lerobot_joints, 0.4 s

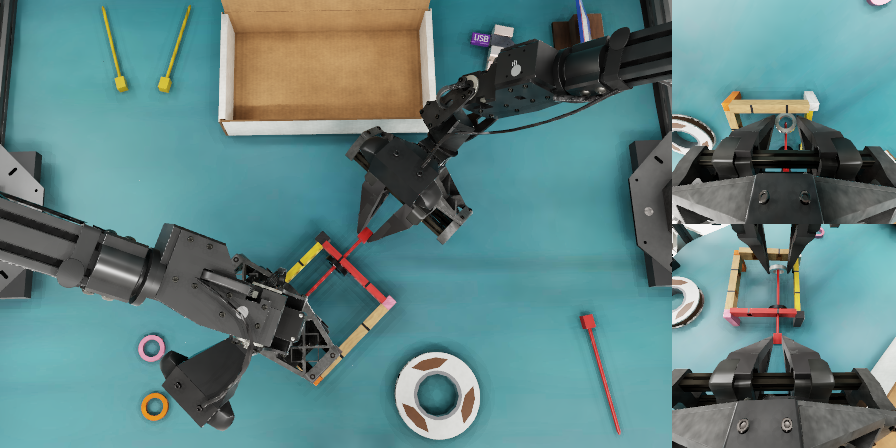R joints -17 18 35 82 42 -128, -18 -39 44, -54 54 -65, 71 70 0, 11. L joints -19 21 11 3 57 115, -122 65 40, 4 -3 -100, 71 70 1, 30. Camera -166 4 766, 21 0 -98, -2 -100 0
{"right_j1.pos": -16.9, "right_j2.pos": 18.2, "right_j3.pos": 35.4, "right_j4.pos": 81.7, "right_j5.pos": 42.2, "right_j6.pos": -128.4, "right_grip.pos": 17, "left_j1.pos": -18.8, "left_j2.pos": 21.3, "left_j3.pos": 11.0, "left_j4.pos": 3.1, "left_j5.pos": 56.9, "left_j6.pos": 115.0, "left_grip.pos": 48}

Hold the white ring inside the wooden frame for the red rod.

{"right_j1.pos": -16.9, "right_j2.pos": 18.2, "right_j3.pos": 35.4, "right_j4.pos": 81.7, "right_j5.pos": 42.2, "right_j6.pos": -128.4, "right_grip.pos": 0, "left_j1.pos": -16.0, "left_j2.pos": 22.7, "left_j3.pos": 8.2, "left_j4.pos": 2.9, "left_j5.pos": 57.7, "left_j6.pos": 117.5, "left_grip.pos": 0}
